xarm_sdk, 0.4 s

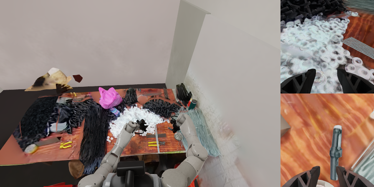R 497 -404 45, 11 15 -98, 81 -59 0, 25. L 568 -125 58, 42 -66 -63, -84 -55 1, 30. Camera -70 -45 1189, 70 -2 -72, -4 -100 -1
right.set_servo_cartesian([496.5, -403.9, 44.8, -179.8, -10.8, 54.0])
right.set_gripper_position(256)
left.set_servo_cartesian([568.2, -125.0, 57.7, 179.2, -51.2, -56.3])
left.set_gripper_position(312)

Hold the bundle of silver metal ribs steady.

right.set_servo_cartesian([461.2, -369.3, 60.5, -180.2, -8.2, 64.3])
right.set_gripper_position(514)
left.set_servo_cartesian([537.3, -145.9, 61.3, 180.9, -51.4, -65.8])
left.set_gripper_position(302)
